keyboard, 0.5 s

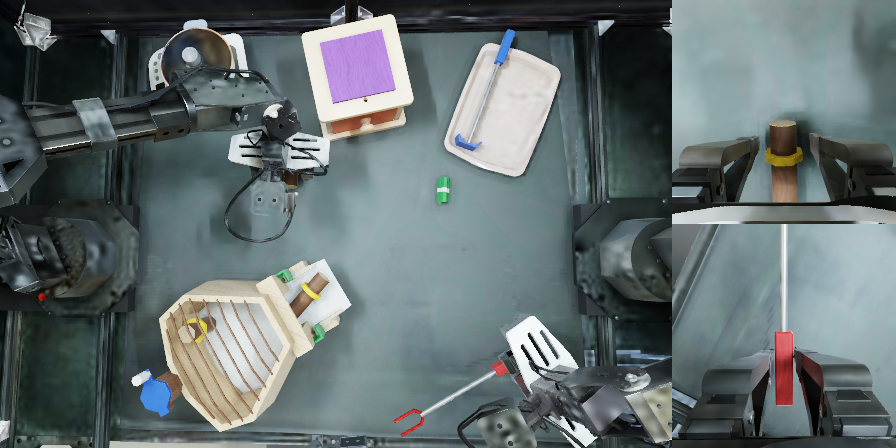R 227 575 -147, -18 98 -11, -50 0 87, 14. L -103 675 146, -1 97 -26, -100 0 5, 45. Camera 702, -3 100 9, 100 3 0

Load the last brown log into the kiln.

R> x14
